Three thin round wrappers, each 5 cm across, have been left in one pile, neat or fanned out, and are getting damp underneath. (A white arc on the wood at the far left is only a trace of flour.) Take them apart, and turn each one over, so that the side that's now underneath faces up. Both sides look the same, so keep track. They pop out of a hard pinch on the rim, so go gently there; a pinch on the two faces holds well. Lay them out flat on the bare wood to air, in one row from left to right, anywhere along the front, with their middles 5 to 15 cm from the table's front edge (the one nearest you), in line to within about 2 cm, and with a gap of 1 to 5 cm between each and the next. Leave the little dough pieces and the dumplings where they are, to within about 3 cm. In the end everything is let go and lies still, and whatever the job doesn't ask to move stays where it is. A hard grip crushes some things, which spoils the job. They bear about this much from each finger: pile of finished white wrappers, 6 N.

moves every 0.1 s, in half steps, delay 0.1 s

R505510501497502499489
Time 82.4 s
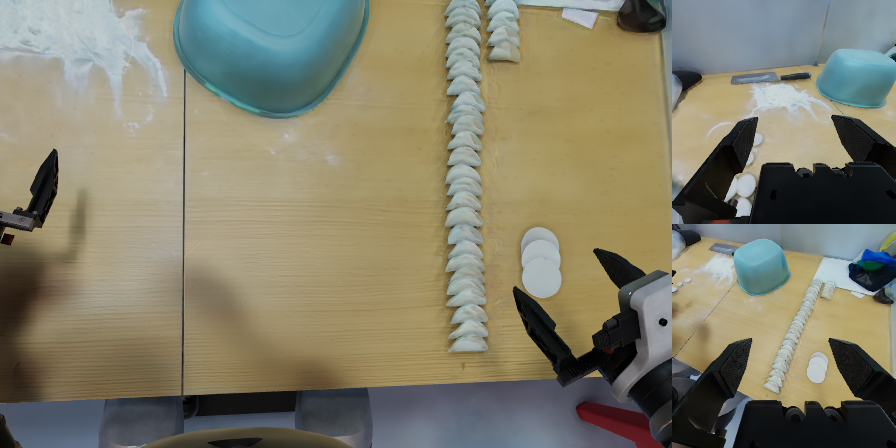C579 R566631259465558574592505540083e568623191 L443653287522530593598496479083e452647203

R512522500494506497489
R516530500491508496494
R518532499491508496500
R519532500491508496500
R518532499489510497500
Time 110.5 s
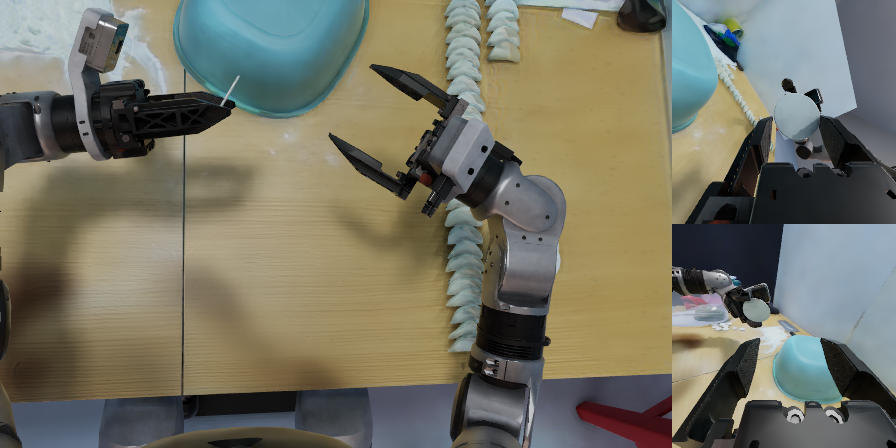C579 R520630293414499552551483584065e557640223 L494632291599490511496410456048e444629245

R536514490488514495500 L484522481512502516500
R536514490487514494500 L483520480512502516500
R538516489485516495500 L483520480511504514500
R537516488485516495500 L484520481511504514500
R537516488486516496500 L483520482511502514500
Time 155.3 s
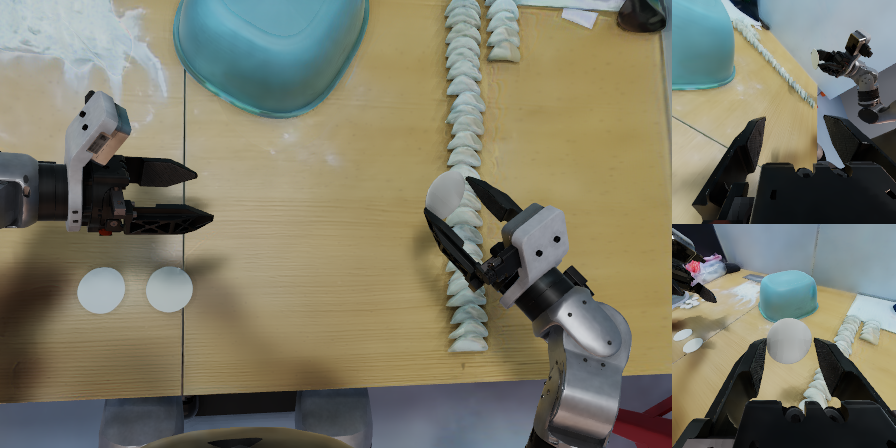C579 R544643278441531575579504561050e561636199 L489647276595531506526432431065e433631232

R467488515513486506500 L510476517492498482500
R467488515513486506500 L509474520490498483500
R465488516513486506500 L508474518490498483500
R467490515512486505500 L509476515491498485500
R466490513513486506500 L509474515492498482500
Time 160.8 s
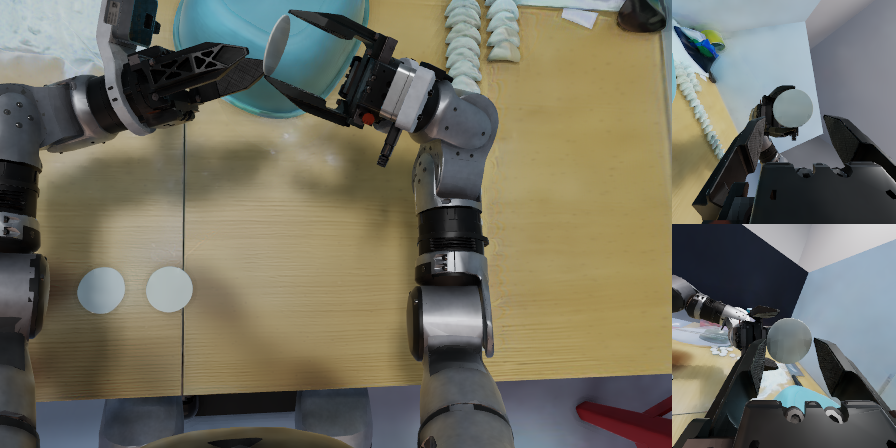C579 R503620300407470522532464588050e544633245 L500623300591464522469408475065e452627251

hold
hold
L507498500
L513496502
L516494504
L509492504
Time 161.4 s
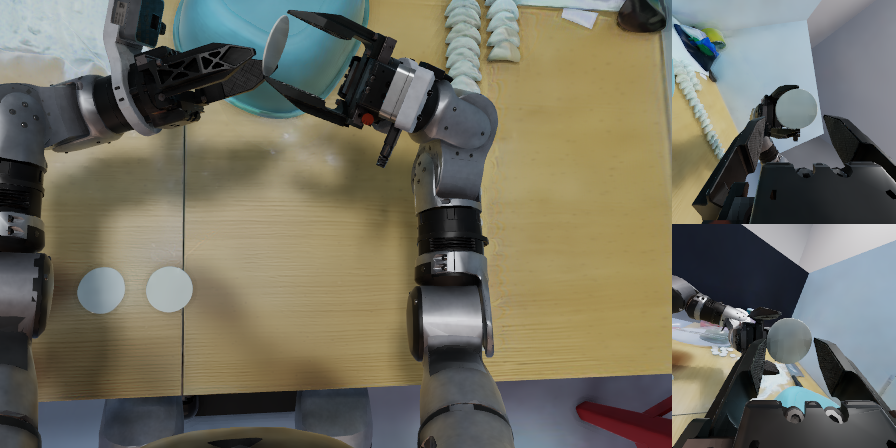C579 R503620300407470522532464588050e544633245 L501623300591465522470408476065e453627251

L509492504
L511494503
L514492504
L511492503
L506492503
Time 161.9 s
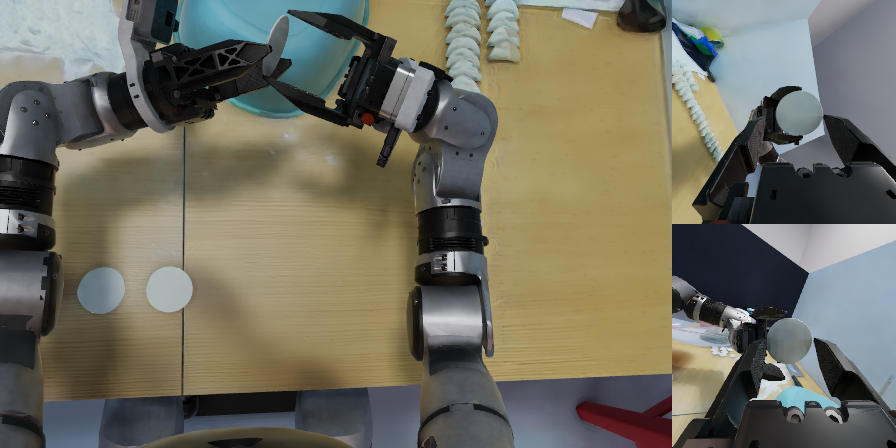C579 R503620300407470522532464588050e544633245 L504622300591465522470408476065e454627251

L501494502
L498494501500498500485
L498496501500498500485
L499496498501500497491
hold
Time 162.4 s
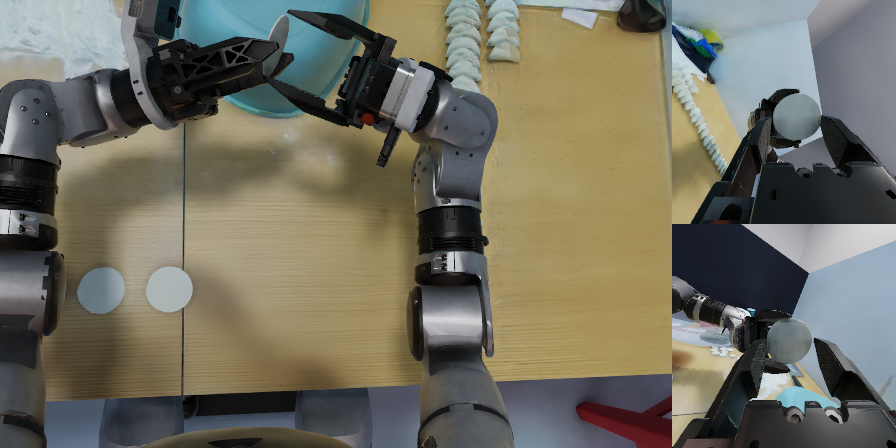C579 R503620300407470522532464588050e544633245 L505621301591465522470408475051e455627251

hold
hold
hold
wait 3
R500502500498500501517
R500502500498500501517
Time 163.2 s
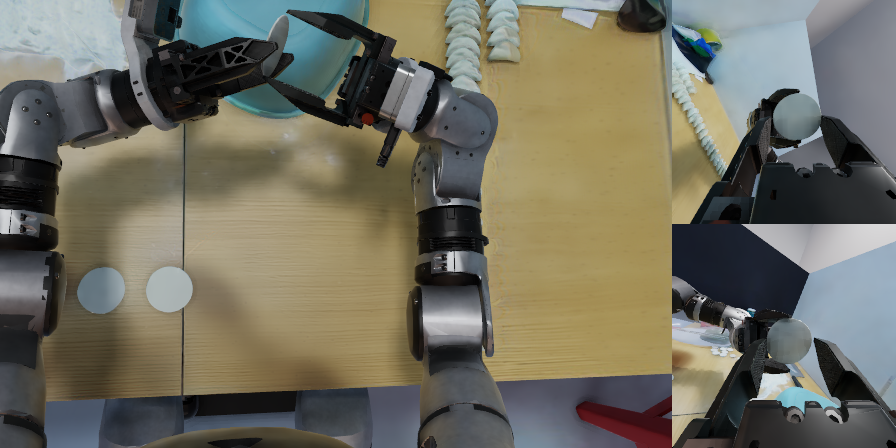C579 R503620300407469522532464588055e544633245 L505621300591464522469408475051e455627251

R500502500500500500510
hold
hold
hold
hold
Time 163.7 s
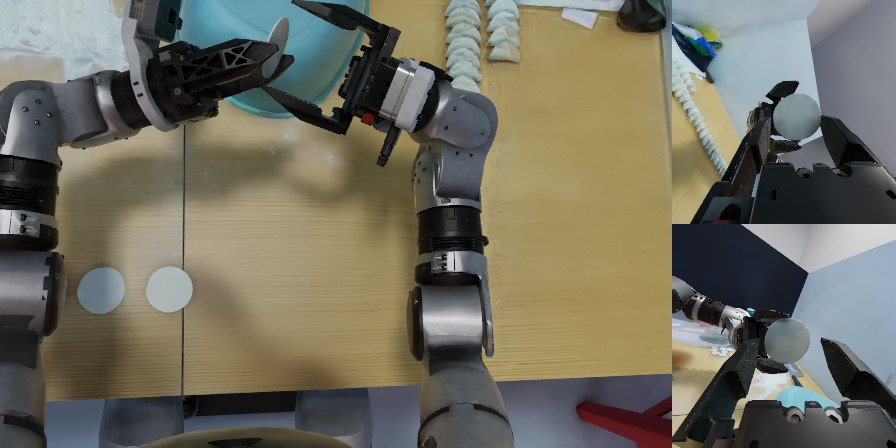C579 R503620300407470522532464588065e545634245 L505621300591464522469408475051e455627251

R510498494 L495500503
R522496490 L490500506
R522494490 L490502506
R524492490 L492510498505500509500
R528492488 L495518487511502514500
R534492487 L495522480515502521500
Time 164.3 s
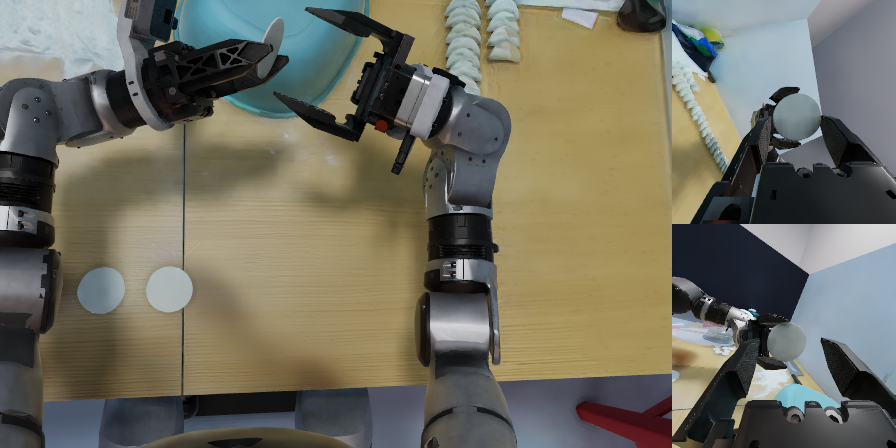C579 R506619299407470521532464588065e547634243 L504623300591465521471408475051e454626251

R531492486 L497522479515502521500
R531492486e530498484 L497520479515504521500
R533492485e534496482 L497520479515504521500
R532492483 L496524477515504521500
R526494485 L497524479516502519500
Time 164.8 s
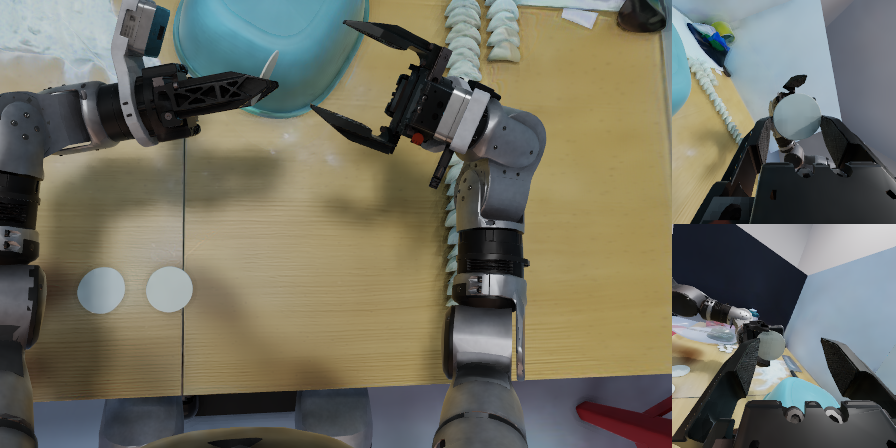C579 R514618295407470522532464587065e552634240 L503628295597479515485408465051e450629248

R518496492 L497524479517502520500
R510498497 L497524479517502520500
R507498500 L495524480516504523500
R507500500 L496522481514504520500
R507500500 L493524481515502521500
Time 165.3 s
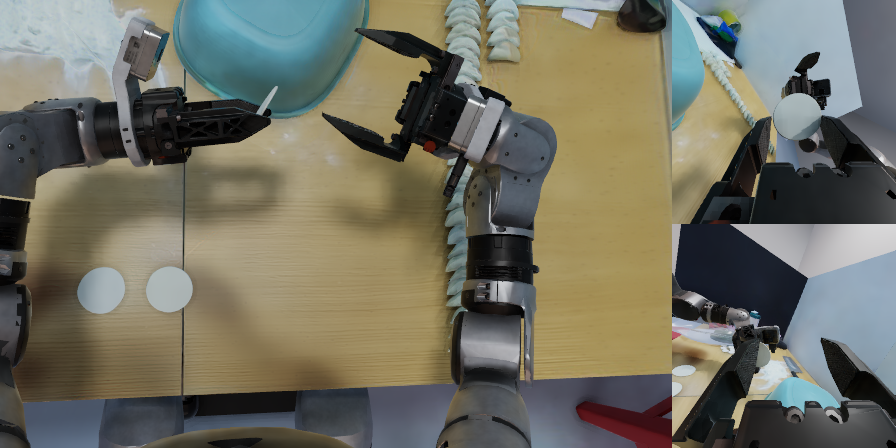C579 R515617294407469521532464588065e554634239 L502633290599492510497411455051e447632244

R507500500e516494495 L495526480515502521500
R504500500e516492495 L495524480517502520500
L496522481516502519500
R497504499 L493524481514502520500
L492524482515502521500
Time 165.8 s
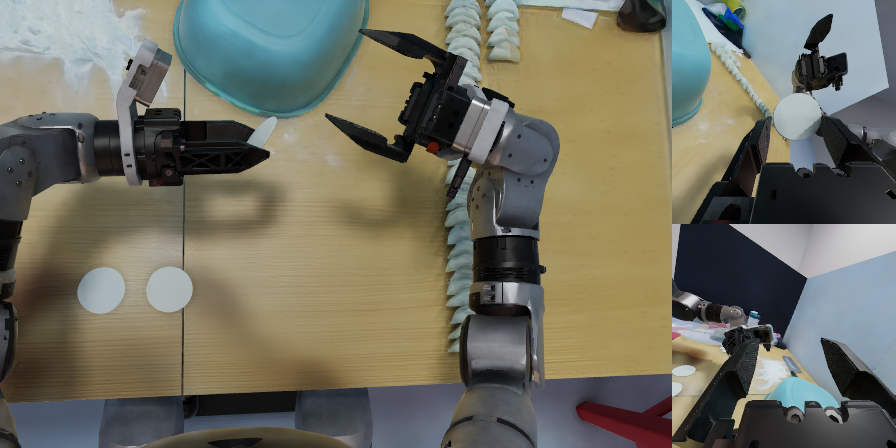C579 R516617294407469521532464588065e556633239 L502639285600505506508416446051e444633241

L493526481516502523500
L494524482517500520500
L494524482516500519500
L493524483517502520500
L492526482515502521500
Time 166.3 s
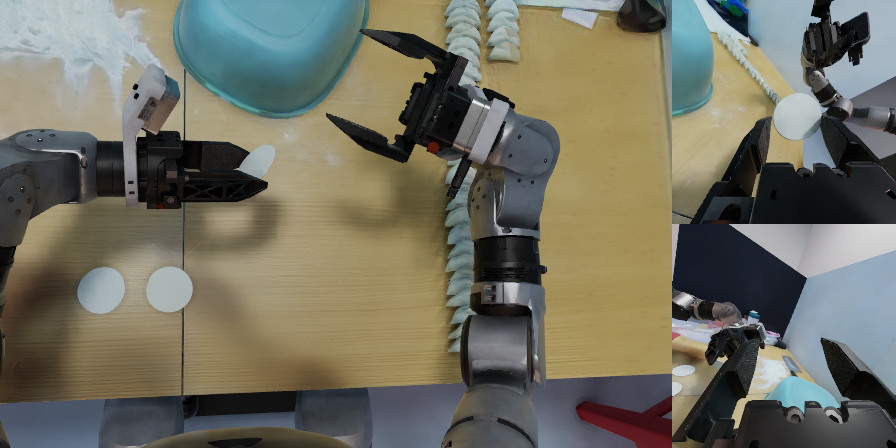C579 R516617294407469522532464588065e556633239 L502643280598518505517424438051e442634238

L493524483515502521500
Re512492500 L492526482515500521500
Re512492500 L490526483515500521500
L492526482515500521500
R497498499 L491524485517502520500
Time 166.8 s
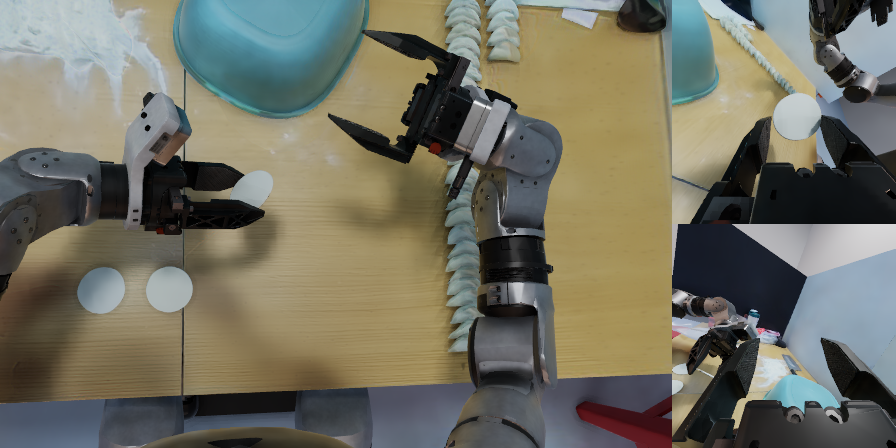C579 R516617294407469522532465588065e557632239 L501649274594533505527435429051e439635234

L491526485517502520500
L491528485515500521500
L492528482515500521500
L491526485515500521500
L490526483515502521500
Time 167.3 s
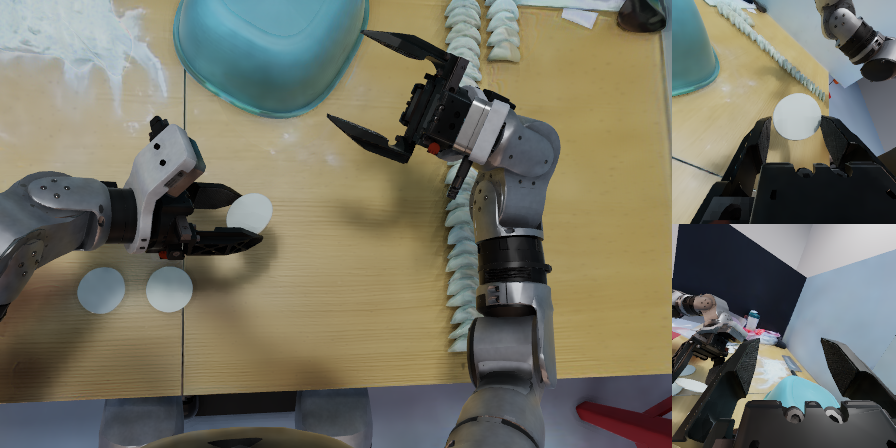C579 R516617294407469522533464588065e557632239 L500654269589546506532447421051e437635231

L490528483515502521500
L489530481516500523500
L491528485515500521500
L491526485515500521500
L488528484515500521500
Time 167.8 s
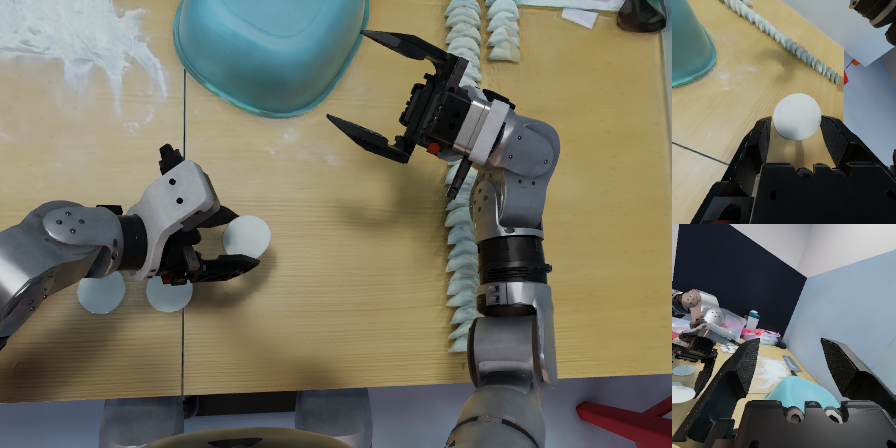C579 R516617294407469522532464588065e558632239 L500659265582557509536461415051e435636228

Re510492501 L487530482516500523500
Re510492501 L488530484515500521500
L488528484515500521500
L488528484513500522500
L488526484512500521500
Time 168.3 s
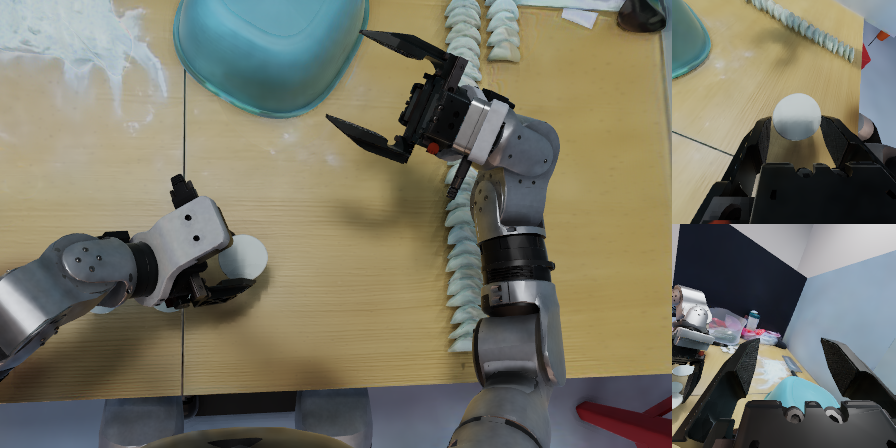C579 R516617294407469521532464588065e558631239 L499663260574566513539475411051e434636225

L489526486511500519500
L490524487510500517500
L489522490510500517500
L488522491509500515500
L490520492508500514500
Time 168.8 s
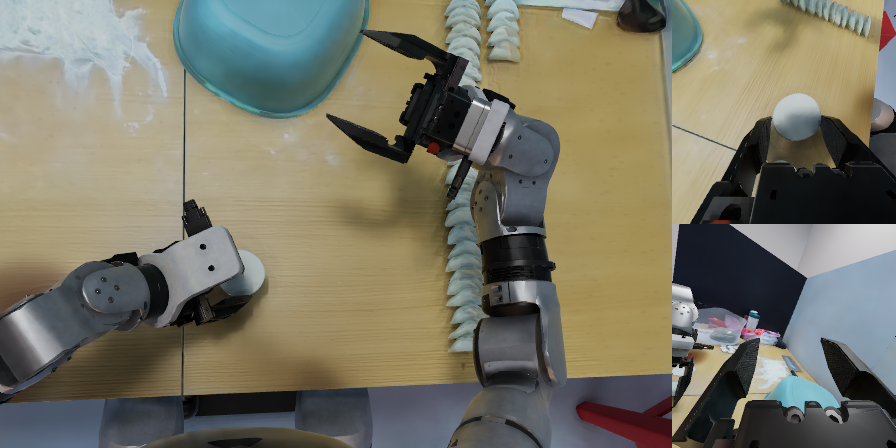C579 R516617294407469522532464588065e559631239 L499668257566573517538487409051e435636224

L490518492508498514500
L491516493507498512500
L491514493506498510500
L492514495506498510500
L492514495506498510500
